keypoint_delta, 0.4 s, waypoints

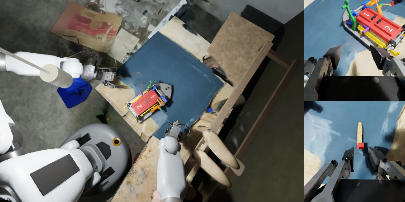R 150 1039 -51, 22 95 22, 91 -12 -40, 31. L -177 947 241, 76 64 -11, -16 2 -99, 59. Camera 1087, 0 99 13, 100 0 0

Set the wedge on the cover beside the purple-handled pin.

R505525504498501500506500496 L500500500499500495501500504
